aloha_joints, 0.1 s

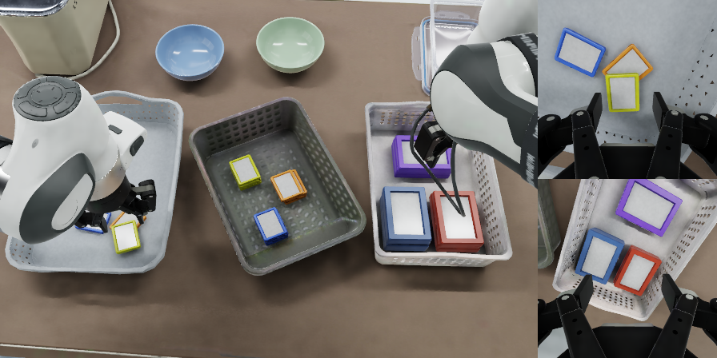R joints 0 -11 18 -129 5 118 -12, 453 -238 170, 0 -1 -100, 47 -88 0, 77. L joints -15 -23 -11 -158 -4 137 -38, 352 271 59, 2 2 -100, 33 -95 -1, 56. Camera 11 -2 858, 48 4 -88, 8 -100 -1
[-0.264, -0.396, -0.200, -2.752, -0.074, 2.386, -0.668, 0.64, -0.009, -0.199, 0.318, -2.254, 0.081, 2.052, -0.202, 0.88]

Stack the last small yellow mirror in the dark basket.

[-0.265, -0.390, -0.192, -2.793, -0.099, 2.431, -0.677, 0.65, -0.009, -0.199, 0.318, -2.254, 0.081, 2.052, -0.202, 0.88]
